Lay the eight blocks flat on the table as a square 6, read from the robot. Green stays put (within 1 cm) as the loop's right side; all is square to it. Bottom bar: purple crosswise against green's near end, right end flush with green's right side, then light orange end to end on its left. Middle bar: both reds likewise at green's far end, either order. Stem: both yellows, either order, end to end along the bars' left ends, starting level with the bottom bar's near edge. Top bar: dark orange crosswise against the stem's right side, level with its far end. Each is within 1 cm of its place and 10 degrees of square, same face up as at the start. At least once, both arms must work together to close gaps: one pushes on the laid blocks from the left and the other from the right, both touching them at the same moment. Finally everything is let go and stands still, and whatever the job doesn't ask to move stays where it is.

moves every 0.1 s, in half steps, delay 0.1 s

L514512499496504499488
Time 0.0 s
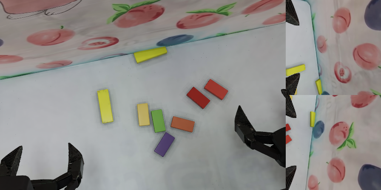C579 R558691290470555578594502535095e601622164 L450693267494557582600500507095e466624135

L529522497494508499488
L547534500490514500479e440510508
L557542500488518500484e424516515
L563542501488520500490
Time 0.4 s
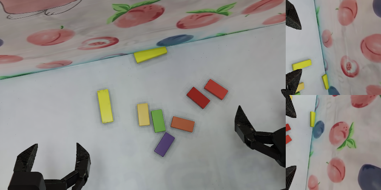C579 R558691290470555578594502535095e601622164 L458700266501563577600500499076e460625137

L542528501492512501500
L542526503494512501487
L551538501489516502488e461524528
L559544500487518502490e459530535
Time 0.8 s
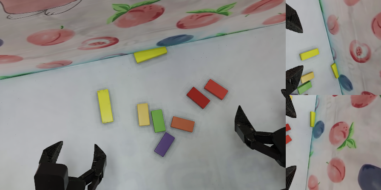C579 R558691290470555578594502535095e601622164 L466706265507568573600500490068e454629140

L540526505494512501500
L540526503494512501487
L551538499489516504488
L561542501489518504491
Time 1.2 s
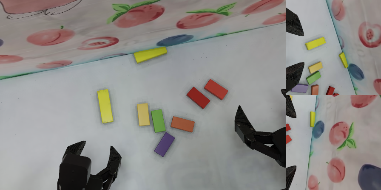C579 R558691290470555578594502535095e601622164 L476714264513574566598500480056e450634145

L542524505494512501500
L540526505494512501500
L551538501491516505500
L561544501489518504500
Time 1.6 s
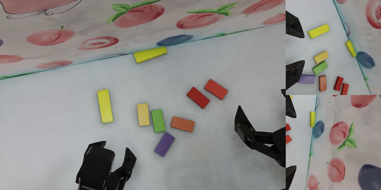C579 R558691290470555578594502535095e601622164 L487723263518579558595500469050e449640153

L542526505493512503500
L542524505493512503500
L553536501489516504500
L560540503489518504500
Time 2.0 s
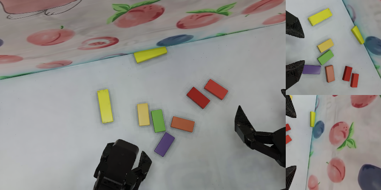C579 R558691290470555578594502535095e601622164 L495729262521583551592500461050e450645159

L543526508495512503500
L535522506495510503500
L532524504493510503500e501518539
L533518506496508501500e499516538
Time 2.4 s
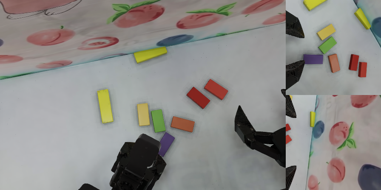C579 R558691290470555578594502535095e601622164 L505736261524587543588499452050e452650168

L523514506497506504500
L520514504497506504500
L517510507498506502500
L509506506
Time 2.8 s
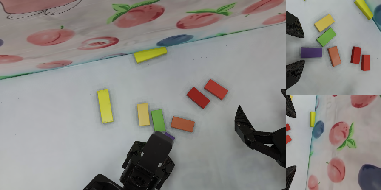C579 R558691290470555578594502535095e601622164 L509739261524588540586500449050e453652173

L507504505
L512506502500502502500
L513506504500504502500
L513506504498504502500e496506524
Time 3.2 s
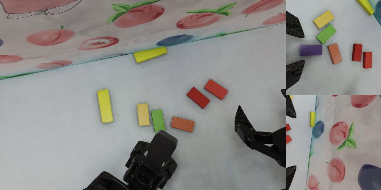C579 R558691290470555578594502535095e601622164 L511740261524589539585500447050e453653175

L507506505e492506521
L499502508
L497500506
hold
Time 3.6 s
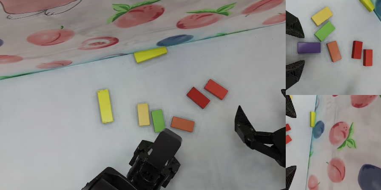C579 R558691290470555578594502535095e601622164 L512741261524589538584500446050e453653177

hold
hold
hold
hold
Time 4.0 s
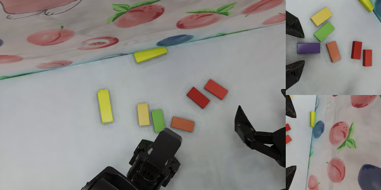C579 R558691290470555578594502535095e601622164 L512741262524589538584500446050e453653178

hold
L500514500
L498526502
L500532502
L502532502
L504528501
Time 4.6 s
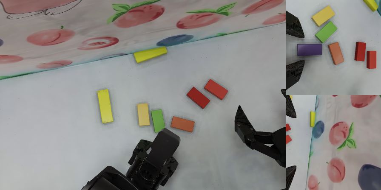C579 R558691290470555578594502535095e601622164 L511746262524589538584501446050e453654179

L502522500
L504514501
L504510503
L506504503502500500460e492502511
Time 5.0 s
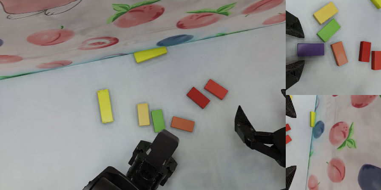C579 R558691290470555578594502535095e601622164 L511751262524590538584500446050e453654180

L504500503502500500460e490500508
L500498502500500500460
L498500502500500500472
L500500500500500500472
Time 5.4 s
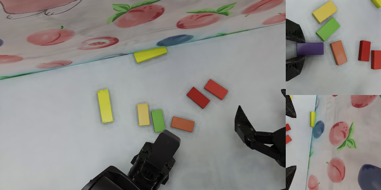C579 R558691290470555578594502535095e601622164 L512751262524589538584501446029e452654181

L500500500500500500472
L500496502
L500494500
L502486502
L500480500
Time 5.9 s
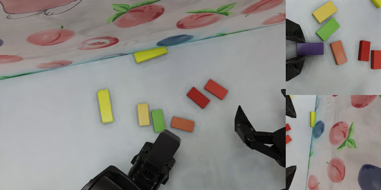C579 R558691290470555578594502535095e601622164 L512750262524589538584501446029e452654181

L500476500
L499476496
L501474492
L501474492e486498498
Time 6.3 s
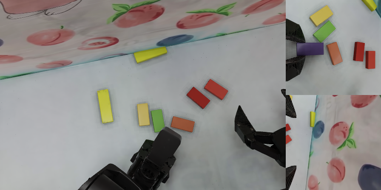C579 R558691290470555578594502535095e601622164 L512745263523589538584501446029e452654180

L501486494e488498500
L498496500
hold
hold
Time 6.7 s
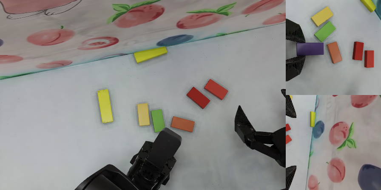C579 R558691290470555578594502535095e601622164 L512743262523590538584501446029e450654180

L500498502500506500490
L497498504500512500490
L492496509502522500490
L490496510502532500490
L487496514502536500490
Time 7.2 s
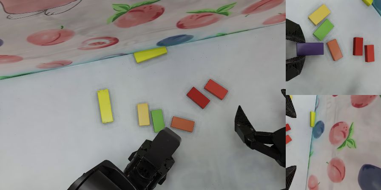C579 R558691290470555578594502535095e601622164 L511742262528589534577500437029e445653185

L487496516502536500490
L485500516502534502490
L485500514502534502490
L485500514502536500490
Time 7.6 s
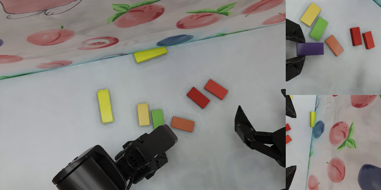C579 R558691290470555578594502535095e601622164 L509742264537589526559500419029e434650195

L483500513502536502490
L483502513502534502490
L487502514502536500490
L483506513500532502490
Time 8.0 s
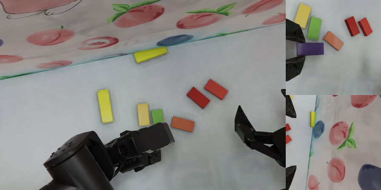C579 R558691290470555578594502535095e601622164 L507742266543589515533500406029e426646206

L483506513500528502490
L490508508502520502490
L491512506502512502490
L498518500
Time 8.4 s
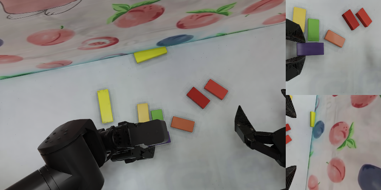C579 R558691290470555578594502535095e601622164 L505743268544589509519501402029e424643212

L500522502
L502516498
L504514499
L504514499
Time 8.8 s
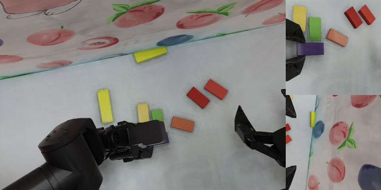C579 R558691290470555578594502535095e601622164 L504747268544590508518501402029e424644213

L505514497
L504514499
L504514501
L504510501
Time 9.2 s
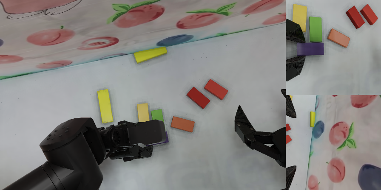C579 R558691290470555578594502535095e601622164 L504749269544589508517501402029e426644214

L504508501
L504504501
L504500501
L504500501
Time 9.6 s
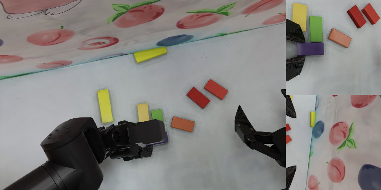C579 R558691290470555578594502535095e601622164 L504750269544590508518501402029e426645214

hold
L504500501
hold
hold
hold
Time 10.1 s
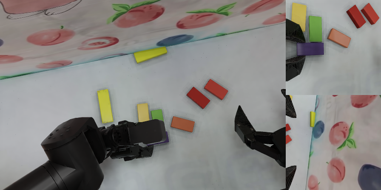C579 R558691290470555578594502535095e601622164 L505750269544589508517501402029e426645214

hold
L500500500500500500514
L500500500500500500512
L500500500500500500510
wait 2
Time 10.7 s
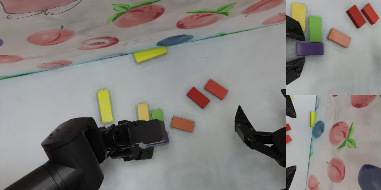C579 R558691290470555578594502535095e601622164 L505750269544589508517501402039e426645214

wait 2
L500498500
L500494500
L500488500
L498484500
L496476499
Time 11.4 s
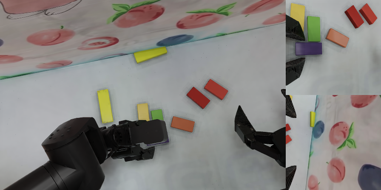C579 R558691290470555578594502535095e601622164 L505749269544589508517501402039e426644214

L496468499
L479464504500492500500
L464462508500486500500
L442474508500480500506
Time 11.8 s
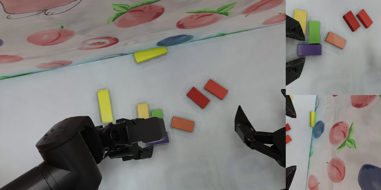C579 R558691290470555578594502535095e601622164 L503742270544589510520501402039e422642212

L434484505498476500506
L424490503498472500505
L456494498498484500500
L454500496498484500500
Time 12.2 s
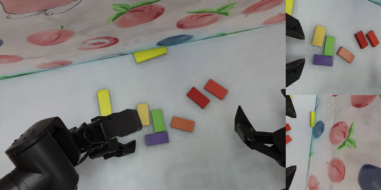C579 R558691290470555578594502535095e601622164 L489738273541589518537502407044e416639206

L443498502498478500500
L422500504498472502500
L426500505498472500505
L424504503498474500505
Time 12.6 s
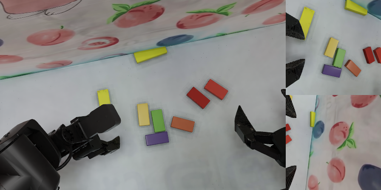C579 R558691290470555578594502535095e601622164 L479737275539589524551501414045e413636201

L424504503498474502500
L424508503498472502500
L424510503498472500500e496496467
L427512501498474500500e499496469
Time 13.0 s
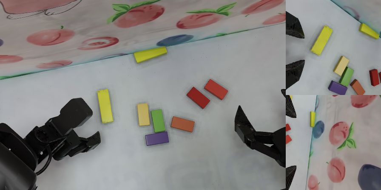C579 R558691290470555578594502535095e601622164 L463738278533589532568501426049e410634196

L452510496498484500500
L462510495498488502500
L462512497498486500500
L460512497498486500500
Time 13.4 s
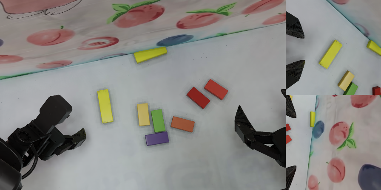C579 R558691290470555578594502535095e601622164 L454739280529589535576501435049e410633193

L467512494498488502500
L474508495498492502500
L481508495498494500500
L489506494
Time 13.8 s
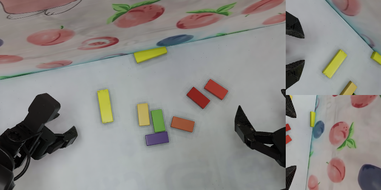C579 R558691290470555578594502535095e601622164 L449740280527589537580501439049e410633192

L489508492498496500500
L487508494498494500500
L485508493498494500500
L489508494498494500500
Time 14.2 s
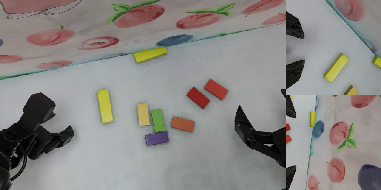C579 R558691290470555578594502535095e601622164 L446741280525589537581501442049e410633191

L493508495
L497506493
L499504492
L501502492
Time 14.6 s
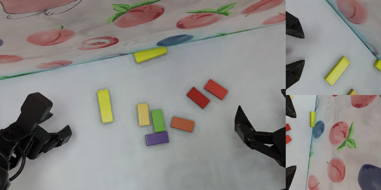C579 R558691290470555578594502535095e601622164 L445742281525589538582501443049e410633191

L501502492
L501502494
hold
R493500503500500502500e500504502
R474502510501502508500e496514509
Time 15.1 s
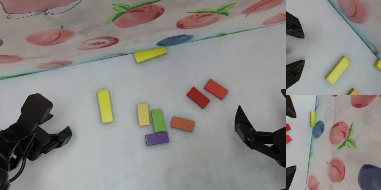C579 R558691291470555578594502535095e601623165 L445742280525589537582501443049e410633191

R447504521501506518500e494530521
R420504528501508527500e490544533
R394502536500508533500e488556547
R370502536497506538500e484564558
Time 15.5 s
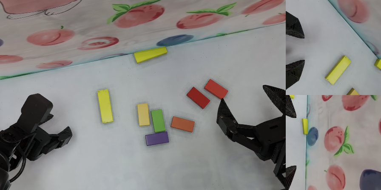C579 R543692295466550580594519528095e599630171 L445742280525589537582501443049e410633191

R352502535493504539500e481570572
R339504528489502539500e479572586
R326504518486500534500e475570597
R323512501481496529500e473564607
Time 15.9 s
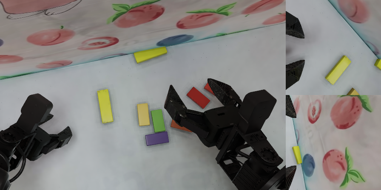C579 R517694300458547578588543522095e595642183 L445742280525589537582501443049e410633191

R326520485478490522500e471556615
R341534470476486510500e470546621
R363550457474484499500e470536625
R395564453474484487500e471524627
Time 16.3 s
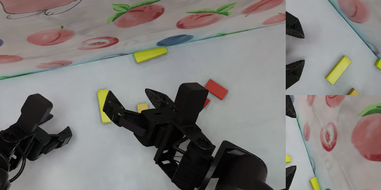C579 R484701294448555565580558515095e590652205 L445742280525589537582501443049e410633191

R433580456478484476500e474514625
R472590465483486469500e476502622
R511598482487488459500e480492614
R547596500492492454500e481486606
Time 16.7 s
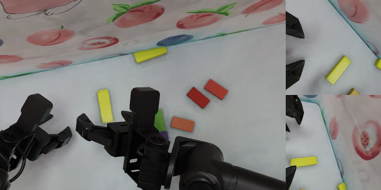C579 R474720283455575548589545512095e585654228 L445742280525589537582501443049e410633191

R569582522496498455500e483480596
R585570535500500455500e487478585
R587554548503502460500e489476571
R581538549504502466500e492478557
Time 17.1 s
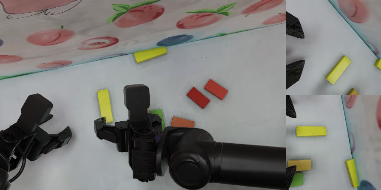C579 R488737285481588544598515511095e581651246 L445742280525589537582501443049e410633191

R564522542505502474500e495482542
R539510529502502486500e498490524
R516504513e500496510
R507502505
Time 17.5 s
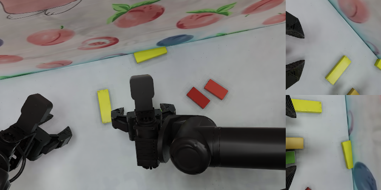C579 R499741291495589545599500510095e580648253 L445742280525589537582501443049e410633191

R504502501
R504502503
R504502501
hold
hold
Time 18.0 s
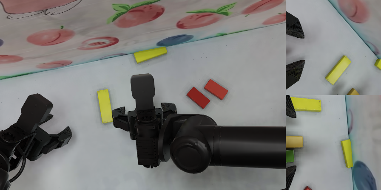C579 R499742292496589545599500510095e581648254 L445742280525589537582501443049e410633191

hold
hold
R500502500500500500460
R500506500500500500460
R500514500500500498460
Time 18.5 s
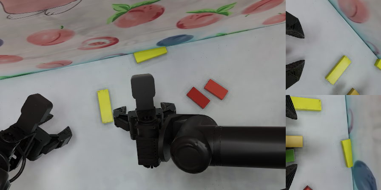C579 R500742292496589545600500510082e580648254 L445742280525589537582501443049e410633191

R496520499500500500467
R492524499500500500483
R496528497500500500491
R495526495
